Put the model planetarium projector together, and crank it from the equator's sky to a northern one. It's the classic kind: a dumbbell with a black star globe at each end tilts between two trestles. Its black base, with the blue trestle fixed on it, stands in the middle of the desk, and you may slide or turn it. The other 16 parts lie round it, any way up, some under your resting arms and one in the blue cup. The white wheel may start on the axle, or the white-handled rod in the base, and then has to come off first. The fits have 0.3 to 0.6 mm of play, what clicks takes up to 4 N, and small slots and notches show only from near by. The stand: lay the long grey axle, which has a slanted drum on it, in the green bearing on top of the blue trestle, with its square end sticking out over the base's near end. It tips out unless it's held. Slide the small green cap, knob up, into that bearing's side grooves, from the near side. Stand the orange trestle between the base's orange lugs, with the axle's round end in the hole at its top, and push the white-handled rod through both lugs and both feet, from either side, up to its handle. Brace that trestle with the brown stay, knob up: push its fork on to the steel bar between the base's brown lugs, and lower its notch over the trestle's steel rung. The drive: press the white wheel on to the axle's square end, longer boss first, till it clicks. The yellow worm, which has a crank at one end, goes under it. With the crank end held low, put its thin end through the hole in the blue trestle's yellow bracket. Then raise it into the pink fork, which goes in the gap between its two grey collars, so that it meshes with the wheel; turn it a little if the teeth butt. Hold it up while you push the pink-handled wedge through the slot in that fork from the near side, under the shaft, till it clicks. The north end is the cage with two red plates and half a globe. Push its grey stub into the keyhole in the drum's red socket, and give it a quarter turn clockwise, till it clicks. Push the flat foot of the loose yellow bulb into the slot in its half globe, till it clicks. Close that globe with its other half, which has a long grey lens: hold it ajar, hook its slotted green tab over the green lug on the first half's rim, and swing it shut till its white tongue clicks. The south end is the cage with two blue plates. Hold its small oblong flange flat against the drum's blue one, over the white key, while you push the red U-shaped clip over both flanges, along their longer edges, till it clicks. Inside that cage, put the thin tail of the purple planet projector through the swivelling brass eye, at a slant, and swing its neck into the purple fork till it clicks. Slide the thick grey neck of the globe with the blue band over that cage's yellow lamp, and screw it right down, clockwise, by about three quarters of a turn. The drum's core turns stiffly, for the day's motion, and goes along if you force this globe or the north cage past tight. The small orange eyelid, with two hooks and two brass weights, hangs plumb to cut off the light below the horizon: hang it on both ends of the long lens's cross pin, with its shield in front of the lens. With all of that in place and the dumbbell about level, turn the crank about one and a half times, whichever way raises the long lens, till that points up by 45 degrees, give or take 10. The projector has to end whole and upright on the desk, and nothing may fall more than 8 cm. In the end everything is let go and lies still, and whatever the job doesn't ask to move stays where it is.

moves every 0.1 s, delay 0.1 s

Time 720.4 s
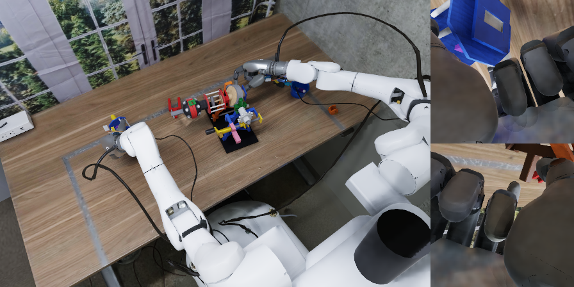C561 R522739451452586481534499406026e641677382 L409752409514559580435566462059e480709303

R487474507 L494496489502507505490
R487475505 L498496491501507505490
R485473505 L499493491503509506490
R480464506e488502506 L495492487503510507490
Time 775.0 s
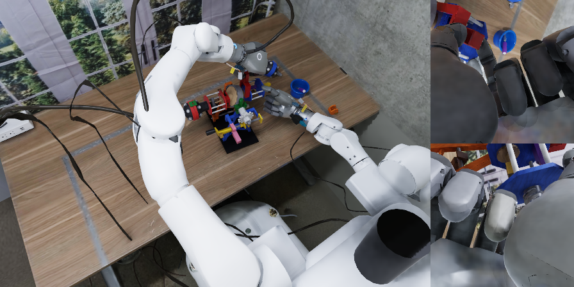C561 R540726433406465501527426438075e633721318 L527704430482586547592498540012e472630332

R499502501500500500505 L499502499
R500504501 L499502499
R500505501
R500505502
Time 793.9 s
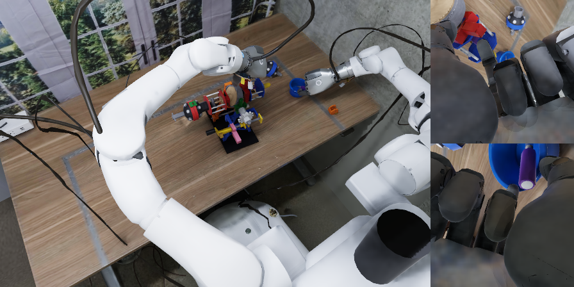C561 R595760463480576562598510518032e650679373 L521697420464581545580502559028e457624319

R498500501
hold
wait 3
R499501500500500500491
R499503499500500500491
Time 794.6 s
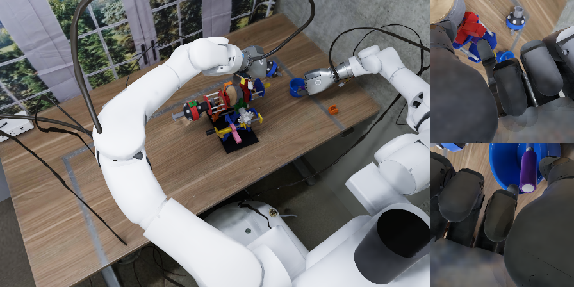C561 R595760463480576562598510519029e649680374 L521697420464581545580502559028e457624319

R500503498500500500490
R500503498500500500493
R500501499500500500484
R499499500500500500486
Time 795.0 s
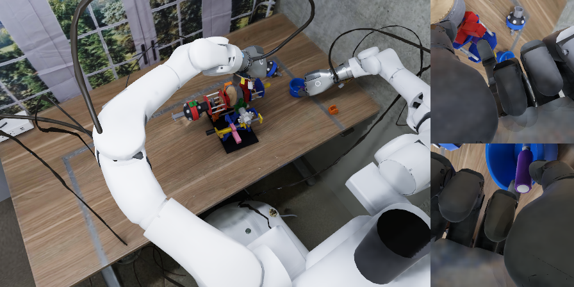C561 R595761463481576562598510518013e649680373 L521697420464581545580502559028e456624319

R499499500500500500490
R499499500500500500490
R500499500500500500490
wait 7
R500494500 L495501494502500502500
R500487500 L489502488503499503500
R500475501 L486505480504499507500
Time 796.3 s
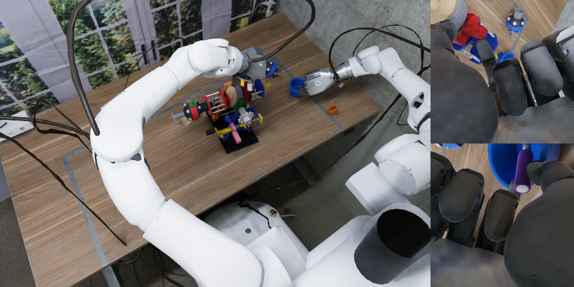C561 R595759463480576562598510519012e650679373 L520697419463580547580503560028e455624318

R500468501 L486508475506499510500
R496464501499502500491 L493508477506499509500
R492465499497503500491 L497508481504500507500
R490464498496503500491 L498506484504500507500
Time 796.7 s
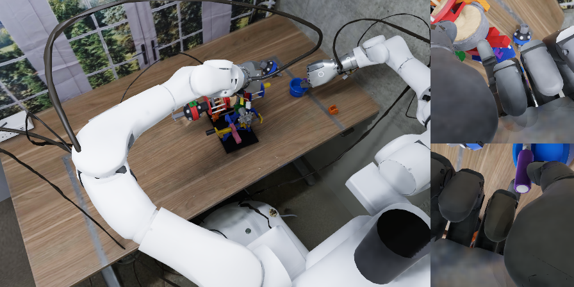C561 R594745462482578560598510516012e653672373 L514700411451570552578508562028e449624311

R494477500 L498503491503499504500
R488478500496505499491 L501505490503499504500
R481477496491508498491e488505511 L500506490505499507500
R477473498493506500491e487505512 L503508488503500507500
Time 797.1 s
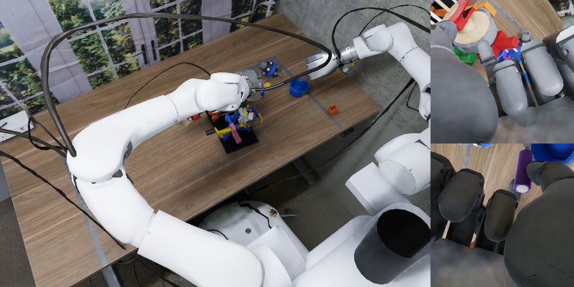C561 R591738461488582556599509508012e652669375 L513701408446563555576510564028e448625309

R475473500492508501491 L507509488504500507500
R473475497489511500491 L508508490506499509500e503510509
R479483498493507500491 L509508490503500506500e503509508
R480482499492507500491 L514508492503500505500
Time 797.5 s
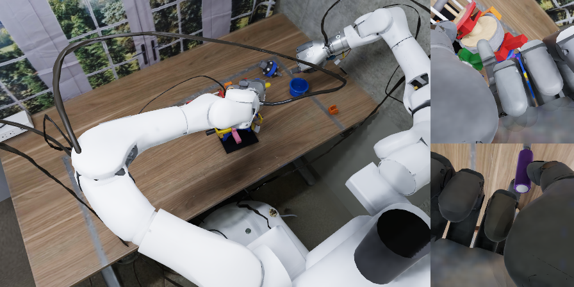C561 R581728460494589545599509495012e645671381 L514704404438553558574514566028e449627311

R477482496488511499491e489474516 L515506496506499508500
R484487498491508498491 L514508494503500506500
R483487498491509498491 L517510495503500506500
R477484496488512498491 L520508499506498509500
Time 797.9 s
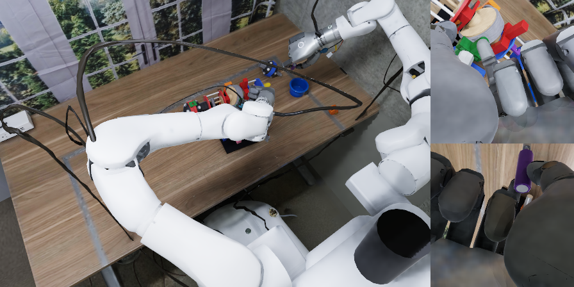C561 R574722458500594534598506483012e641665386 L519705403433543561572517568028e453630317

R470480495486512499491 L531513499506499510500
R470481495485513498491 L533514501506499510500
R470482495486513498491 L532512504505499509500
R471483493486512498491 L532510505504500508500
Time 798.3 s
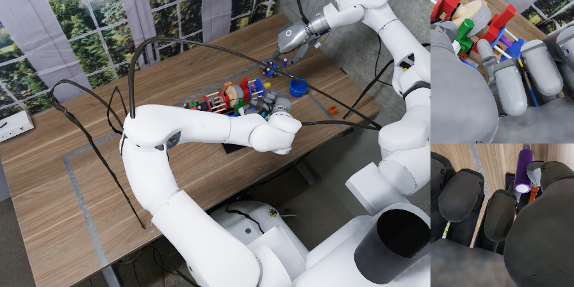C561 R561713456507599512592498462012e634662391 L531709403426525562567520572028e468634330

R470483492486512498491 L525506507503500505500
R469483493486512498491 L518505506502500503500
R469483494487512498491 L507502504e517492506
R469483494487512499491 L503502501e512487503
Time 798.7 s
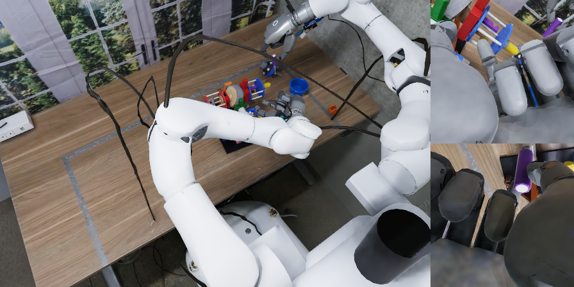C561 R551707454509599493585488449011e629660394 L538711405425519563566521572028e478637336

R470483493486512499491 L499499502
R470484493486512498491 L498499501
R470484494487512498491e484488507 L499500501
R473486495488511499491e486486506 Le507489501
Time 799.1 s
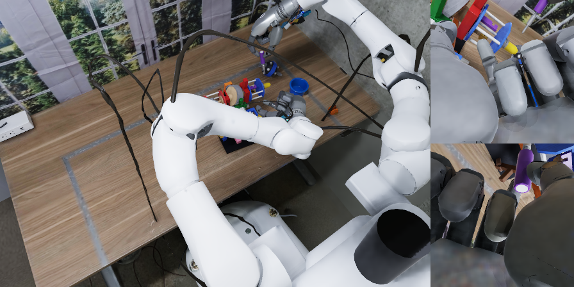C561 R539700451508595471575475438011e623659397 L538710406425518563566521572028e480633336

R483491497492507499491 Le508487501
R486496496493506498491 L499499501
R486496497493507498491
R486496496494506499491
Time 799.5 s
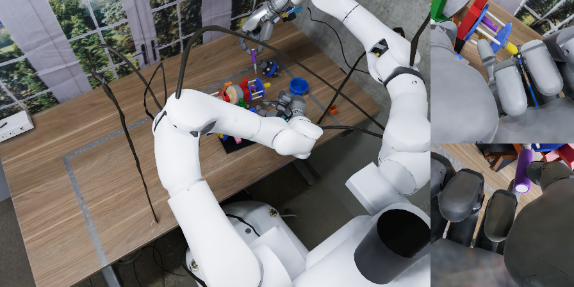C561 R530696450505590458566465433011e618655399 L538711406424519563565521573028e482630336

R489497497495505500491e497490502 Le507490500
R495502496497502500491e502490501 Le508488500
R500506497 L499498501
R502508497
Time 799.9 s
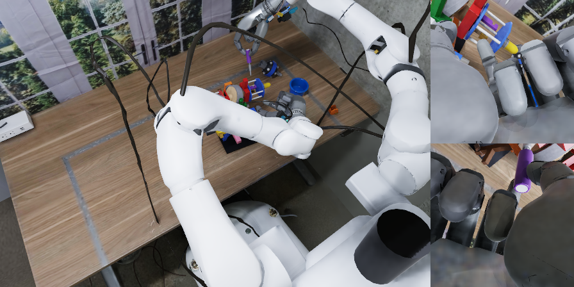C561 R528697448503588453563462432011e618654399 L538711406424519563565521573028e483628336

R500507496
R501509496499501499491
R500507497 Le506493500
R500504499e503494500 Le506493500
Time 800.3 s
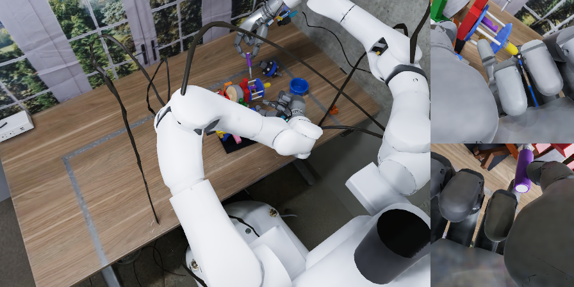C561 R528698447503588453563462432011e619654399 L538711406424519563565521573028e484627336

Re502493500
hold
hold
hold
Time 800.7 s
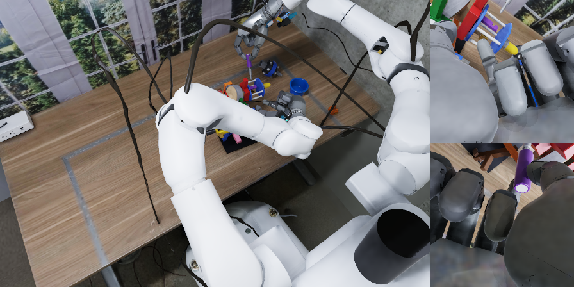C561 R528699447503588453563461432011e619653399 L538711406424518563565521573028e485625336

hold
R501502499
R501504498
R501506497
R502508496
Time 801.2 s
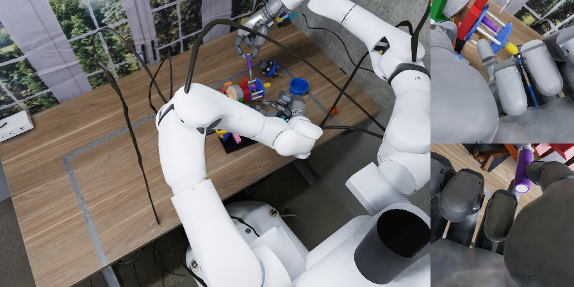C561 R528700446503588453563462432011e620653398 L538711406424519563565521573028e485625336

R502508496
R502508496
R501508496e507496498
R502508496500500500491e507495498
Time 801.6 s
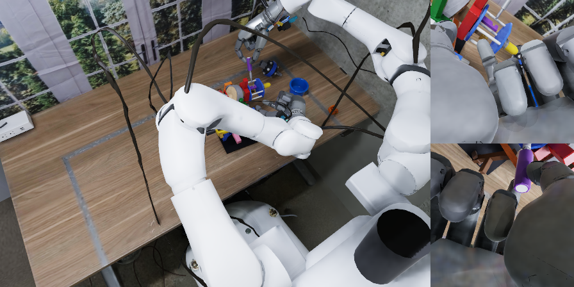C561 R528702445503588453563462432011e622653398 L538711406424519563565521573028e485625336

R503507496
R502506496
R501506496
R501508496
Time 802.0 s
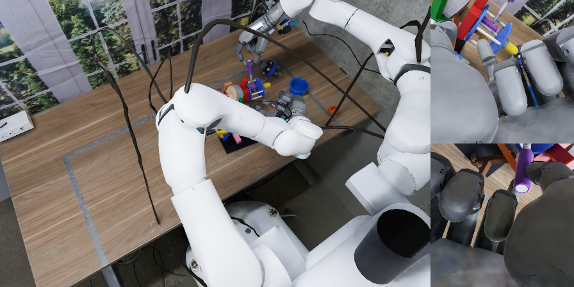C561 R529704444503589454563462432011e624652397 L538711406424519563565521573028e485625336

R501509497500501500491
R502508497
R503508497
R502508497
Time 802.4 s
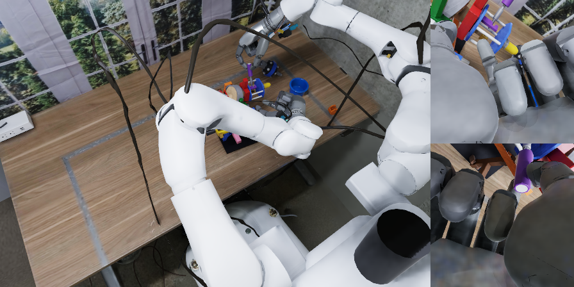C561 R529706442502589454563463432011e625653397 L538711406424519563565521573028e485625336

R502507497
R502505498
R501504499
R501504500
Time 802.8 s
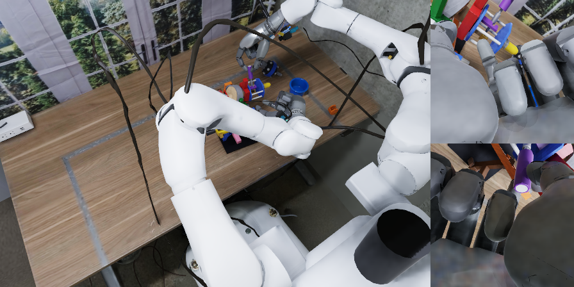C561 R530708441502589454563463432011e626654396 L538711406424519563565521573028e485625336

R501505500
R501504500
R501504500
R501503500
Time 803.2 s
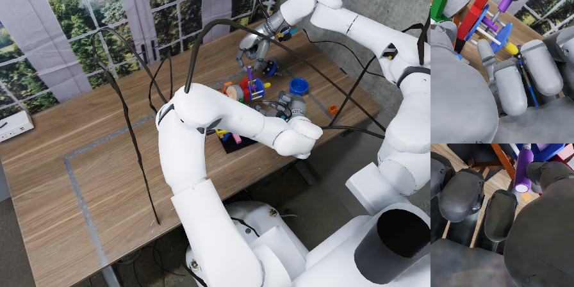C561 R530709441502589454563463432011e627654396 L538711406424519563565521573028e485625336

R502504500
R502504500
R501504499
R501504499
R501505499
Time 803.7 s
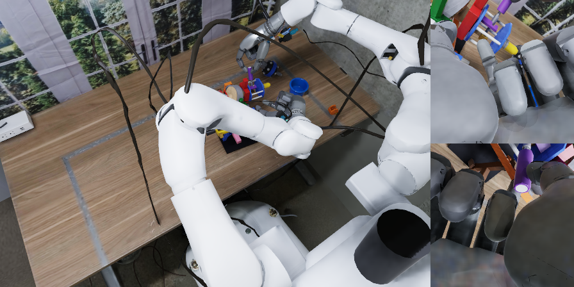C561 R530709441502589454563463432011e627654396 L538711406424519563565521573028e485625336

R501505499
R501505499
R501505499
R501505499
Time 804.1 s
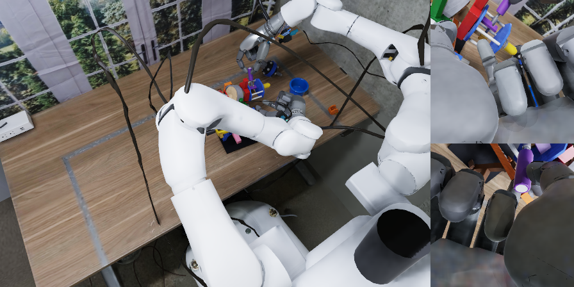C561 R530710441502589454563463432011e627654396 L538711406424519563565521573028e485625336

R500505498
R501506497
R501508496
R501508496
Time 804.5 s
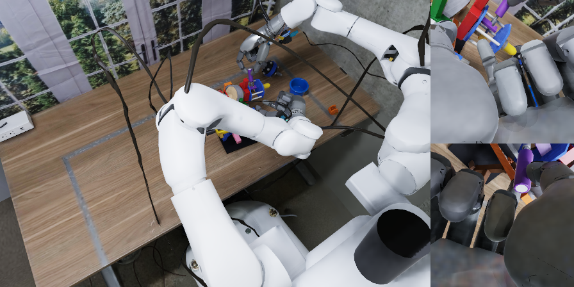C561 R530711441502589454563463431011e628655396 L538711406424519563565521573028e485625336

R502507496
R502506497
R502506497
R502506497
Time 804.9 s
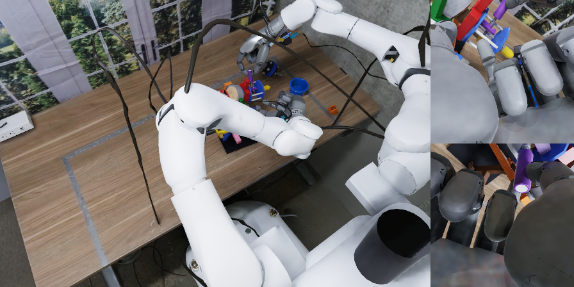C561 R530712440501589454563464431011e628655395 L538711406424519563565521573028e485625336

R501505497
R501505497
R501505497
R502505497
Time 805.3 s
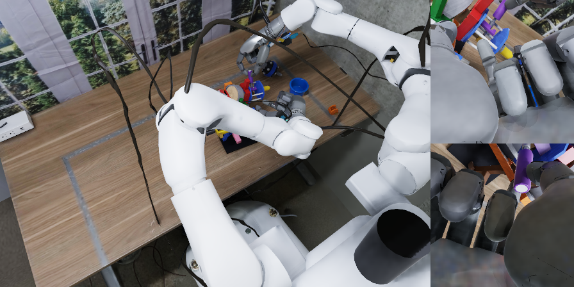C561 R530713440501589454563464431011e628655395 L538711406424519563565521573028e485625336

R502505497
R500500500500500500491
hold
hold
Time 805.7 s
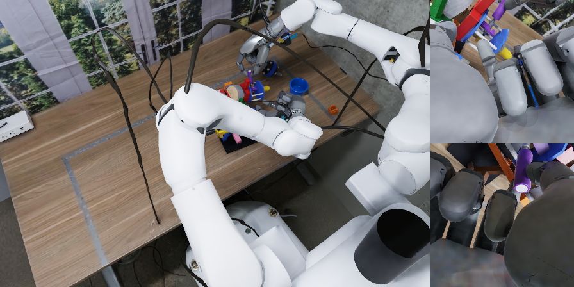C561 R530713440501589454563464431011e628655395 L538711406424519563565521573028e485625336

hold
R500501500499501498491
R500501500499503497491
R500500499499503496491
R501500499499503496491
R501501499498503496491
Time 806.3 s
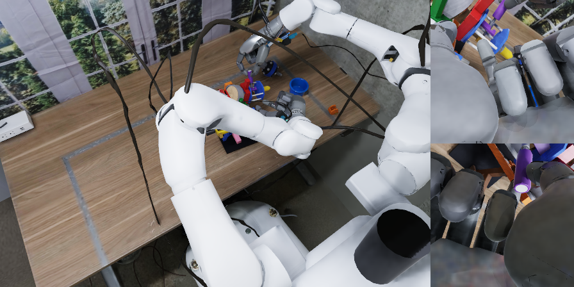C561 R530713440503588453559461429011e628655396 L538711406424519563565521573028e485625336

R501501498498503495491
R500501498498503495491
R500501498499503496491
R500501498499503496492
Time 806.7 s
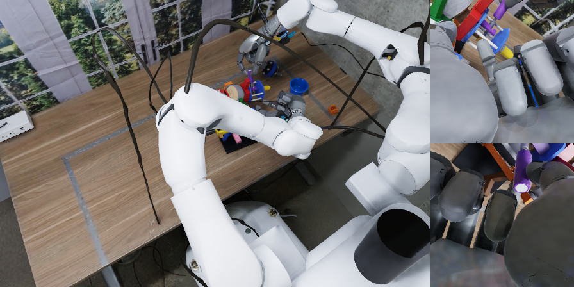C561 R530712441505587451553456427011e626654396 L538711406424519563565521573028e485625336

R501501498498503495492
R500501498498503495492
R500501498498503496492
R501501498498503496492
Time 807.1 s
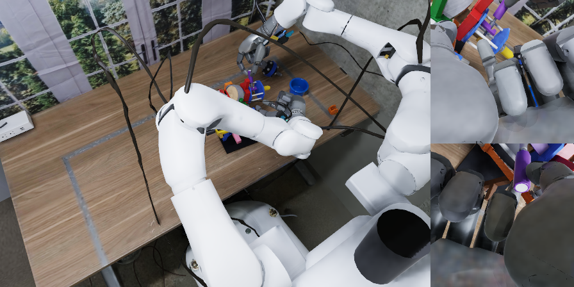C561 R530712441507586449546452426010e625653397 L538711406424519563565521573028e485625336

R501501498498503496492
R501501498498502496492
R501501497498502495492
R501502498498503495492e494491502
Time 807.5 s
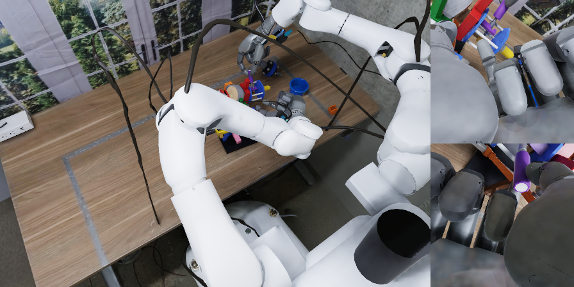C561 R530712441509584447541448425010e623652398 L538711406424519563565521573028e485625336

R501502498498503495492e495490502
R501501498498503496492
R501501497498504496492
R501501497498504495492
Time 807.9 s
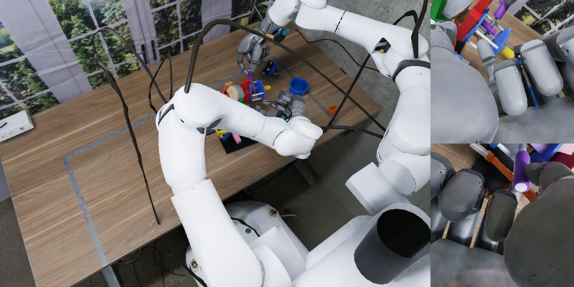C561 R530712441510583445533445423010e620649399 L538711406424519563565521573028e485625336

R501502496498503495492
R501502496497502496492
R501501497497503496492
R501501497497503495492e492489502
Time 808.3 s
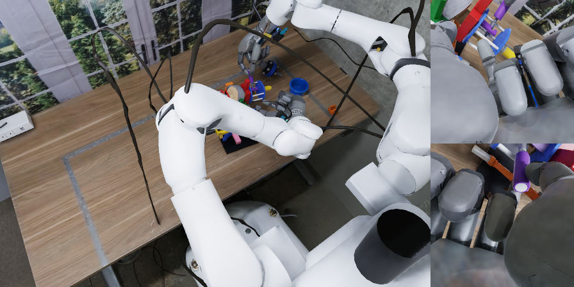C561 R530713441512581443527442423010e618648399 L538711406424519563565521573028e485625336

R501501497498503495492e491487502
R501501497498503495492
R501501497498503496492
R501501497497503496492
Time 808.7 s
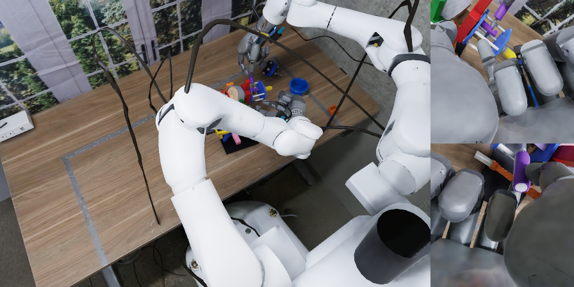C561 R530713441514579440519439423010e614644400 L538711406424519563565521573028e485625336

R501501497497503496492
R500501497498503495492e490489501
R500500497498503495492e490487501
R501500498498503496492
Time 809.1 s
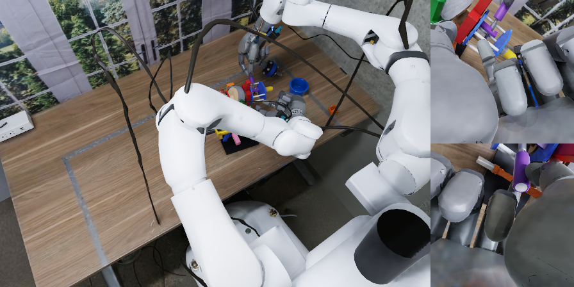C561 R530713441516577438512436424010e611642400 L538711406424519563565521573028e485625336

R501500498498504496492
R501500497497504496492
R501500497497503496492
R500500497497503496492e488488500
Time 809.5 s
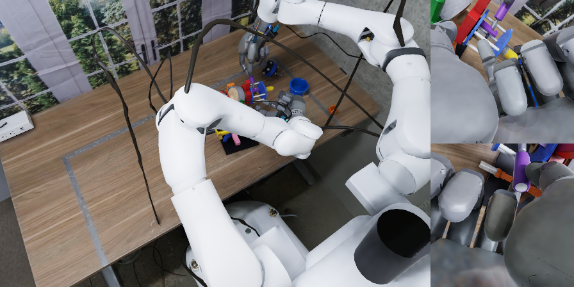C561 R530713441516575436506434425010e608640401 L538711406424519563565521573028e485625336

R500500497498503495492e488486499
R501500497498504495492
R501500497498504496492
R501500497498502498492
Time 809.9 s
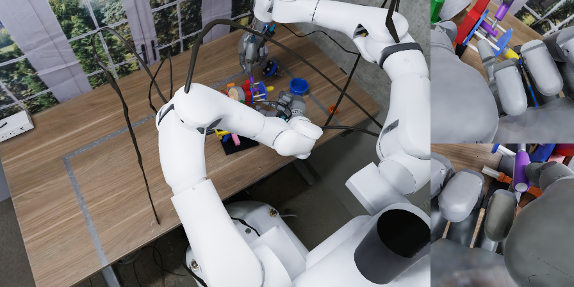C561 R530713441517573434498433426010e603637401 L538711406424519563565521573028e485625336

R501500497e496495499
R500500497e497495499
R500499497
R500500497
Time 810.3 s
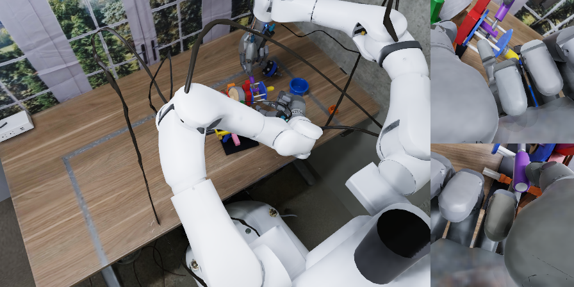C561 R530713441517572433497433426010e602636401 L538711406424519563565521573028e485625336

R500500497
R500500497
R500500497
R500500497
R500500497498501498492
R500500497498503496492
R500499498498504496492
R500499499498504496492
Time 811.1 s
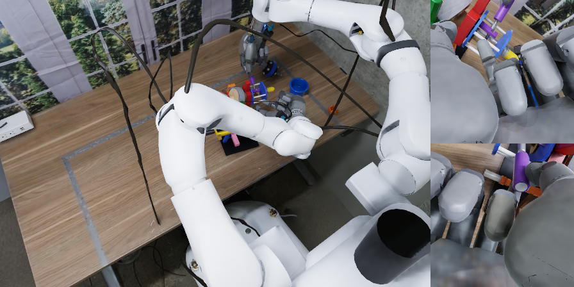C561 R530713440518570431492431428010e599635400 L538711406424519563565521573028e485625336

R500499500498504496492e485490497
R499498500498503497492e485488497
R500498501499503496492
R500498501499504496492
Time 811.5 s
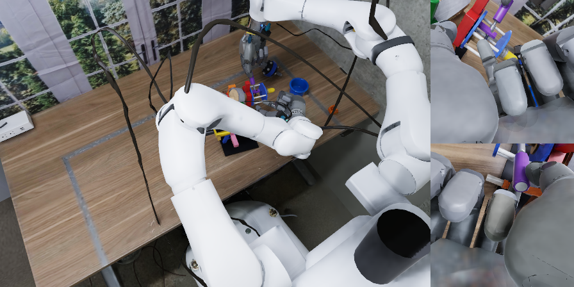C561 R530714440518568429485430430010e595633400 L538711406424519563565521573028e485625336

R500500500500500500492
R500500500500500500492
hold
hold
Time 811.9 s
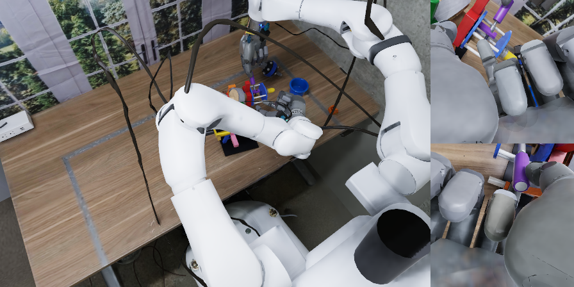C561 R530714440518567428483430431010e593632400 L538711406424519563565521573028e485625336

hold
hold
R499500500500501498492
R499500500499503497492
R499500500499503496492
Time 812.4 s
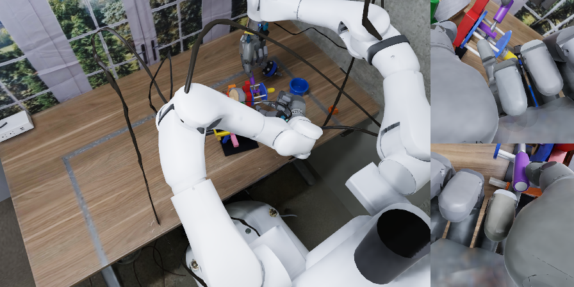C561 R530714440519567428480430431010e591632399 L538711406424519563565521573028e485625336

R499500500498503496492
R499500500498504496492e482494495
R499499500499504497492e482493494
R500498501500503496492
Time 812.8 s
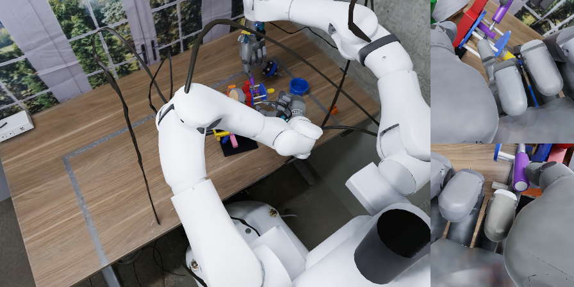C561 R530714440519564425473430434010e584632398 L538711406424519563565521573028e485625336

R500498502499503496492
R500499502499504496492
R500500500500500500492
R500500500500500500492
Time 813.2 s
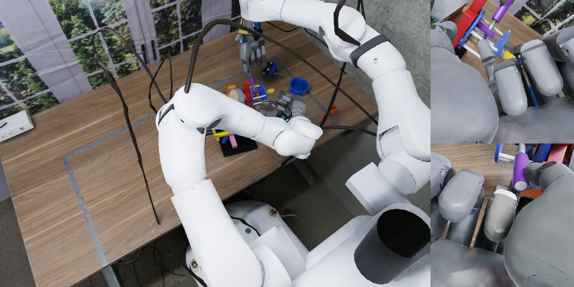C561 R530714440519562424467431436010e579633397 L538711406424519563565521573028e485625336

hold
hold
hold
hold
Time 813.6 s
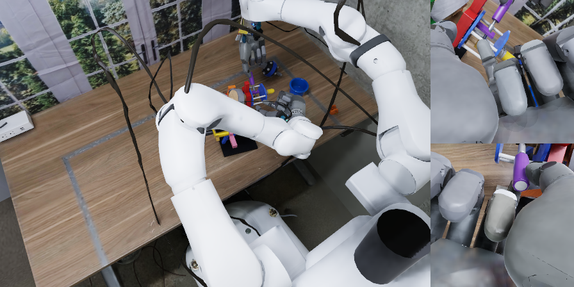C561 R530714440519562424467431436010e579632397 L538711406424519563565521573028e485625336

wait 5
R500499499501497503492 L500502498498499500505
R500498499501494507492 L501504496496499500505
R501496498501494509493 L502503497496500499500
R501496498502494509493 L502503497496500499500
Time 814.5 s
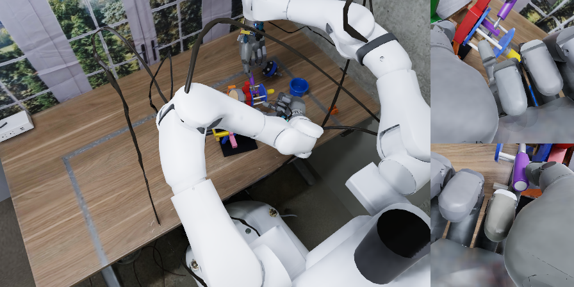C561 R530714440518564425476429433009e585630398 L538712404424521561565524572032e485625336

R500496497502493508493e523487501 L500503497495500499500
R500497497502493508493e520488500 L501503497495500499500
R502496498502493508493 Le502494499
R502497498501493509493 Le503494499
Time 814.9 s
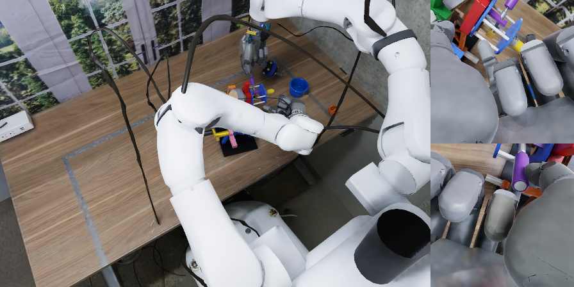C561 R530713439518568429489429430009e594627398 L539714403424526560565528570032e484625335

R502497498501494509493 L499498501
R502497498502494508493
R501497498502493508493
R501498498502493508493
